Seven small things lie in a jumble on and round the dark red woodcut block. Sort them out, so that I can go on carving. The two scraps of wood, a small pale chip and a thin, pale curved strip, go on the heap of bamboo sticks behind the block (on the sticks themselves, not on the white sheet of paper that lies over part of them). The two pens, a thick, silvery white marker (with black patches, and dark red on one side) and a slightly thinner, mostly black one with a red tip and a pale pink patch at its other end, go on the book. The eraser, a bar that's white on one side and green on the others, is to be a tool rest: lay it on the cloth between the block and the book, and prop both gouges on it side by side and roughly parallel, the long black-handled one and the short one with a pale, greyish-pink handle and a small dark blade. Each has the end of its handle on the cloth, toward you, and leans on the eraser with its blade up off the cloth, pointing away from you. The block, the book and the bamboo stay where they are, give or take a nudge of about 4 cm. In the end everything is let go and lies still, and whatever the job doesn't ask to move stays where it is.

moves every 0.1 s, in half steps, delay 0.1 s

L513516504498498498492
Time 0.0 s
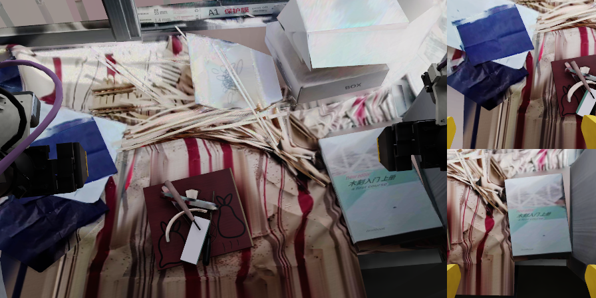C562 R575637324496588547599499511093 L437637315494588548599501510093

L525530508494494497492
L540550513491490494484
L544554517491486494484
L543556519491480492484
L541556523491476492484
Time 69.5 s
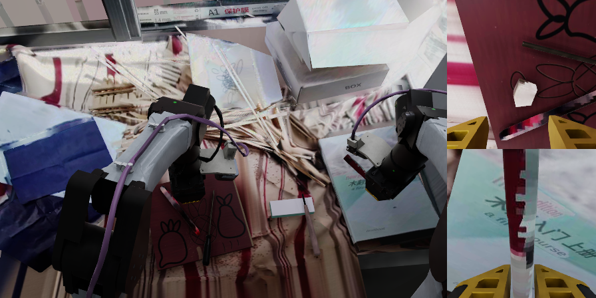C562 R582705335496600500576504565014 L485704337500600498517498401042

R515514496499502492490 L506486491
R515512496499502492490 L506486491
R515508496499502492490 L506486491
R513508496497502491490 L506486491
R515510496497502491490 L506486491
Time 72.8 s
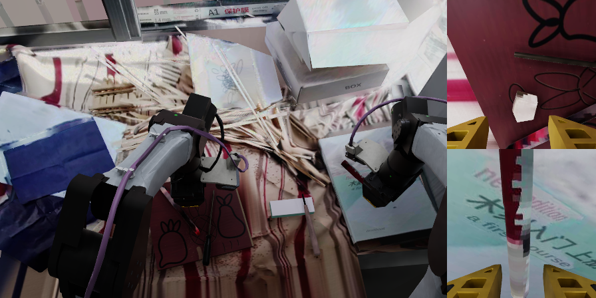C562 R584709334499600499576501565028 L487707337502600504504504400042

R500496500 L497538491491500505500
R500496498 L497538493491500505500
R500496498 L497536491491500505500
R500496498 L497536491489500504500
R500494500 L497536491489500504500
R500496498 L497536491489500504500
R502496498 L497536491489500504500
R500496498 L497534491489500504500
R500494500 L497534491489500504500
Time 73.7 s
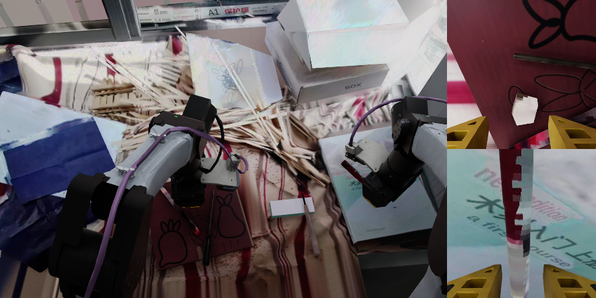C562 R584709334499600499576501565028 L487708337502600504504504400042

R500494500 L499528494491500505500
R500494500 L499520496495500503500
R500496498 L499518496
R500496500 L499518496
R500496498 L499518496
R500496500 L499518496
R500496498 L499516496
R500496498 L499514496
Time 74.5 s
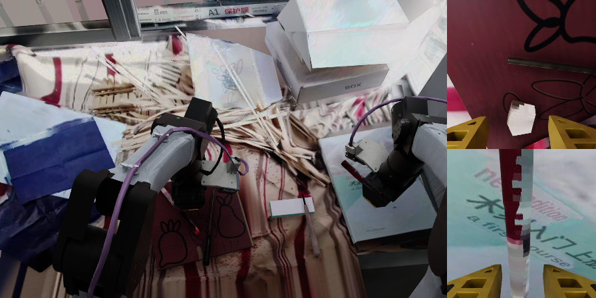C562 R584709334499600499576501565028 L487711336501600501504501400042

R500496498 L498506498
R500496500
R500496500
R500496500 L500502500498500500492
R500496498 L500502500498500500492
R500496500 L500502500498500500484
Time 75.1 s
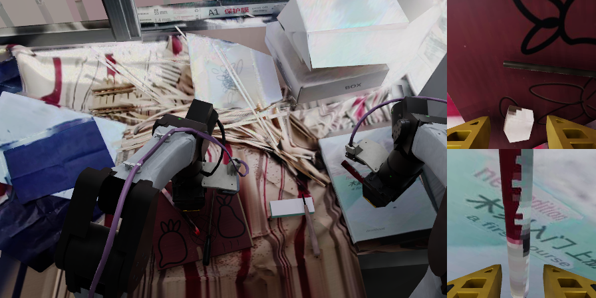C562 R584709334499600499576501565028 L487712336501600500503500400037

R500496500 L498502500500500502484
R498496500 L498500502500500502484
R498496500 L498500502500500500486
R498496500 L500500500500500500487
R498496500 L500500500500500500492
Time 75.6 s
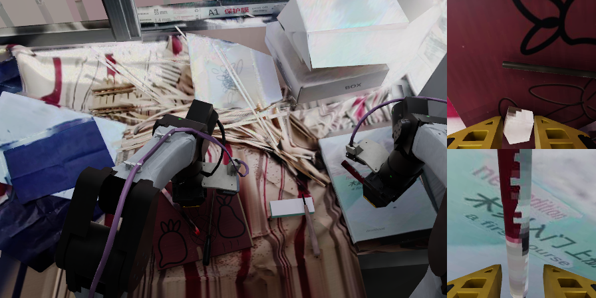C562 R584709334499600499576501565028 L487712336500600500503500400020

R498496500 L500500500500500500492
R498476500 L500478500500500500492
R498454500 L500458500
R479436494500506502500 L497438516502484500490
R461424493502510502500 L497418530506468499490
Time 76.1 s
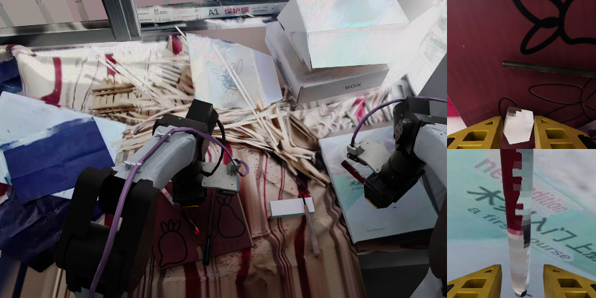C562 R585708333500600498577501564028 L487711336500600500504500400020

R437432489502514502508 L496422548509454497490
R416448482500516502508 L492438549507448497490
R405466476497520504500 L487458551505442495490
R406478470497524504500 L479478551501440496490
R407488464495526503500 L478490549501438494490
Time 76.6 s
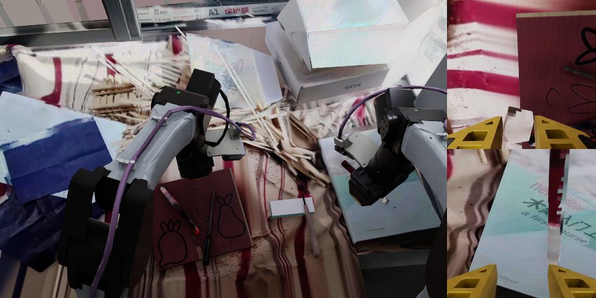C562 R573698331500600500581500559035 L489700348503599510526509404020

R407492460495528503500 L481490554503438494490
R407494464495530503500 L483486554505438493490
R409494464495532503500 L486484559506438491490
R409492464495532503500 L484486560506438489490
R409492462495532503500 L482488560506438489490
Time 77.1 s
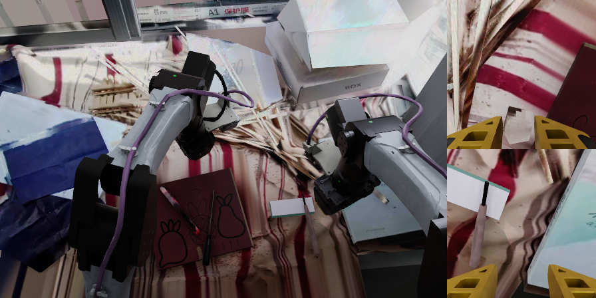C562 R556698325500600499588500548035 L488699359504599516556511418020

R409492461495534503500 L482490560506438487490
R409492461495534503500 L484492560504438487490
R436492471495526503500 L483496564505438485490
R461492481497520504500 L483500564505440485490
R481492491497514504500 L483508554505446485490
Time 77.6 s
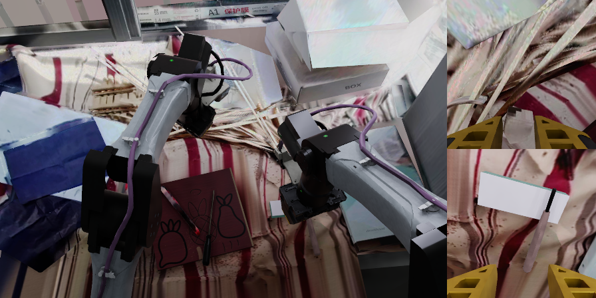C562 R542698319501600499594500535035 L487700373505597523581509442020

R485492493497508504500 L484514546502452486490
R487492494497504504500 L487508528502464490490
R487492494 L488510522504470490490
R487492494 L489512516504474490490
R487492494 L489512514503478492490
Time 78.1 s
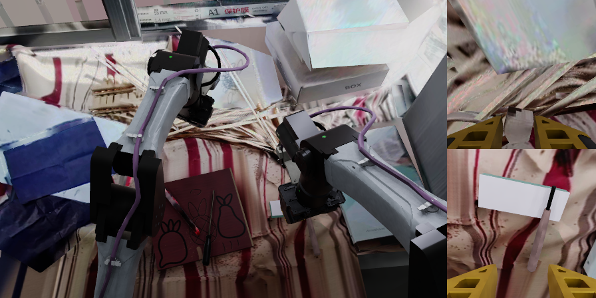C562 R542698319501600499595500531035 L486704378505597524592505461020

R487492494 L489514516505482495490
R487492494 L489516516505486495490
R486492498 L489518514505490495490
R488494500 L489516516505492497490
R489492502 L489516516507492497490
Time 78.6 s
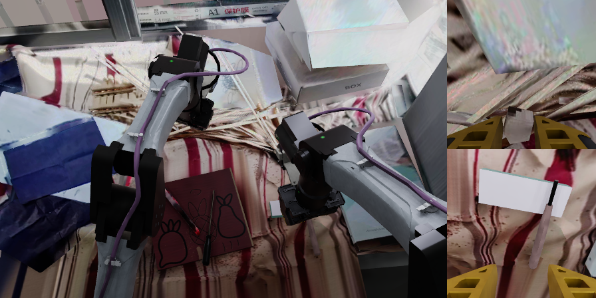C562 R541698318501600497595499530035 L486707378505597524594504466020

R489494502 L491510519507492497490
R489494502 L489512516505492497490
R489494504 L491508519507492495490
R489494504 L491506519507492495490
R489494504 L489506516505492497490
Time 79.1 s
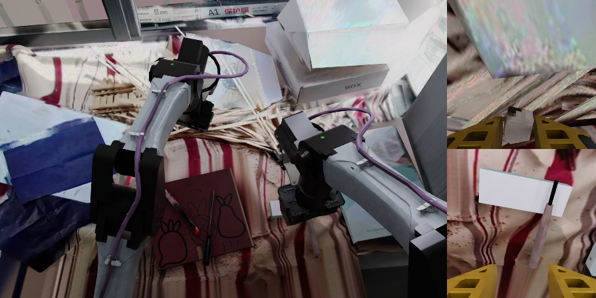C562 R541698318501600497595499530035 L486709378505597524594504466020

R489494504 L489502516505494497490
R489494504 L489500516505494497490
R491494505 L489500516505494497490
R491494503 L489498516507494497490
R496496501 L491498517505494497490
